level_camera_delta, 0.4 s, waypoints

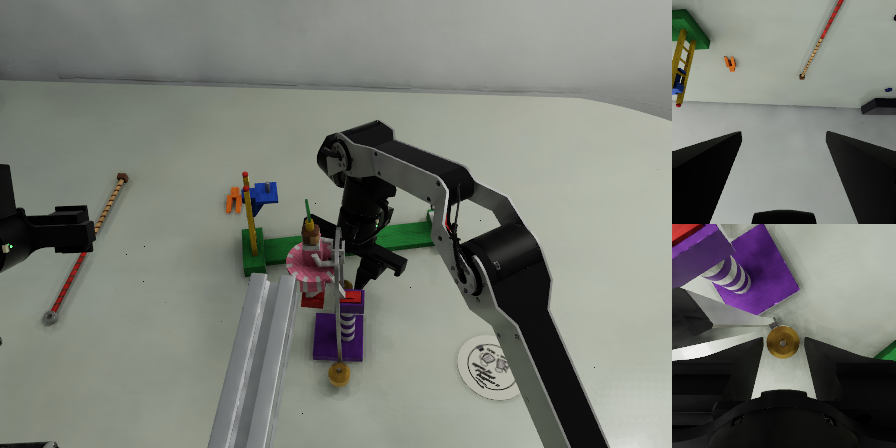R 13 675 476, -16 96 -25, -84 0 54, 40. L -330 449 409, -4 58 81, -100 1 -5, 75. Camera 708, 0 75 67, 100 0 0

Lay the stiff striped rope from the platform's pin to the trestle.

R503488503500500500501 L492517513498502500501
